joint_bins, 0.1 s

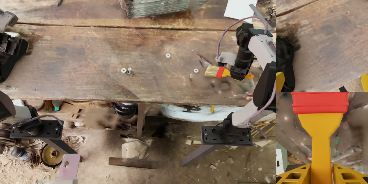R joints -3 90 64 -68 12 -66, 249 -448 95, -7 -19 -98, 90 -44 2, 24. L joints 26 73 80 -75 27 45, 269 449 252, 48 -25 -84, -42 -91 4, 94. Camera -253 -15 1011, 40 0 -92, 3 -100 2

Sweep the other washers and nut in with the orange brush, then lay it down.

131 130 127 132 128 131 0 128 128 128 128 128 128 255
